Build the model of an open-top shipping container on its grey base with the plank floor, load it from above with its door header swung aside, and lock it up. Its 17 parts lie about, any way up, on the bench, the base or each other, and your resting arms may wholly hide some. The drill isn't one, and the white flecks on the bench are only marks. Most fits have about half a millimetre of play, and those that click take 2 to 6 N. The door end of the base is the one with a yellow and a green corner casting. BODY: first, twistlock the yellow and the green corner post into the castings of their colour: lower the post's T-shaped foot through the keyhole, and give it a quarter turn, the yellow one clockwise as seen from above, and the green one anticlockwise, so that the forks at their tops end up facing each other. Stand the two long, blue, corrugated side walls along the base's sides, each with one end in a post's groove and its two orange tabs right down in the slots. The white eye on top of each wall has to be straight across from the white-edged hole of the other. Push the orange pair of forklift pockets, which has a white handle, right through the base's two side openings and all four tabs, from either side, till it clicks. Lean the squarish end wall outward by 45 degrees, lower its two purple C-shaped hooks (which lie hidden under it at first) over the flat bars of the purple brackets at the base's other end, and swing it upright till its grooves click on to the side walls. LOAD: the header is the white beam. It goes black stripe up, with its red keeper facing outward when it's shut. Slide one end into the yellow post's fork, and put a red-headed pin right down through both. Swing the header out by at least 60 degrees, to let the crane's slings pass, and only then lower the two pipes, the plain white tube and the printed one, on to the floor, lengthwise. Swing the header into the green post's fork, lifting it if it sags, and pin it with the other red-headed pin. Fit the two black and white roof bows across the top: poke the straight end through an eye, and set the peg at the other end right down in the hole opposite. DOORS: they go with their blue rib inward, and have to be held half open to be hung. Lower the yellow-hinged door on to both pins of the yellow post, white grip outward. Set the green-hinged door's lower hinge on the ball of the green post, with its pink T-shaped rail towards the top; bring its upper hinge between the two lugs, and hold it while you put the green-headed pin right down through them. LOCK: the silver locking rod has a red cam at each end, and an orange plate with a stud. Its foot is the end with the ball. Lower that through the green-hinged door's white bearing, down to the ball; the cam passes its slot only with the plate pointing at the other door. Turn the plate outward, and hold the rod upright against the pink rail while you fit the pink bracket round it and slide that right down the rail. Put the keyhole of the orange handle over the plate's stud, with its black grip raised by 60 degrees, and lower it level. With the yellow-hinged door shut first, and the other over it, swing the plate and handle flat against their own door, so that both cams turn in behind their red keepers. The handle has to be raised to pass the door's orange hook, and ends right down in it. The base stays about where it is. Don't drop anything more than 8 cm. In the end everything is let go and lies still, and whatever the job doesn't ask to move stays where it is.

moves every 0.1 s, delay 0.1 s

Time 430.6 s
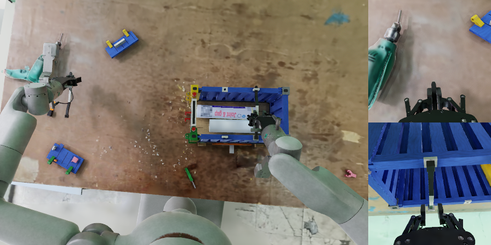C583 R560727284500586551400499501022e617659196 L397772324501587549600500497008e380688219

hold
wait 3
R488491504498501506500 L507495503504504499492
R476483507496503511500 L515490505508509498492
R477480510497502510500 L515491503508509497493
R473480510496502512500 L518484505509510496493
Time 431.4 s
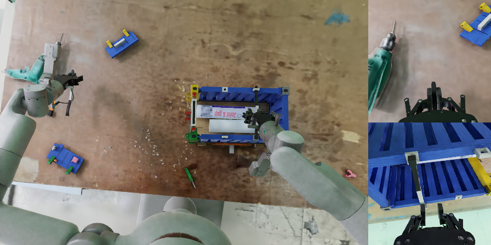C583 R553722286491588547401488504022e615657198 L401769326508582556599499488008e379689216

R467479510494502516500 L523476507511512495493
R467479510494502515500 L525471508511512494493
R471482508495502514500 L523472506510510495493
R478487506496501510500e497504512 L518477505507508496493
R480489505496501510500e498506512 L518477503507508496493
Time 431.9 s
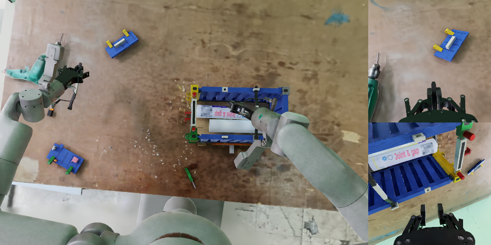C583 R538713289471587539407465510022e611654204 L413757329526570566595494469008e377690211

R476489505495501512500 L519473504508509496493
R478489505495501511500 L519474504508509497493
R479488506495501511500 L519473503508509497493
R478487506495501512500 L520471502508509497493
R480488505495501511500 L519472502507508497492
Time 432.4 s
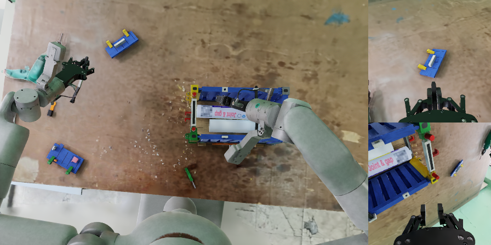C583 R527707291453583531417447516022e609655209 L422743331541559570588495453008e377690209

R481489505495501510500 L520472501508509497493
R480489506495501511500 L521470500508510497493
R481489505495501511500e498510512 L520471499508509497493
R482489505494501511500e498511513 L520471499508509497493
R482489505493501512500 L521471497508510498492
